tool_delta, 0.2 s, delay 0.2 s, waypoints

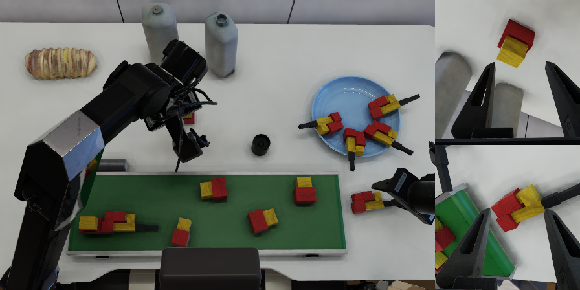R 349 809 203, -30 91 28, 78 40 -48, 52. L -62 783 364, 14 94 31, -90 25 -37, 51. Camera 865, 2 94 35, 100 -2 0

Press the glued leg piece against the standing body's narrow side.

R504508498514501468500 L493505504502514479501
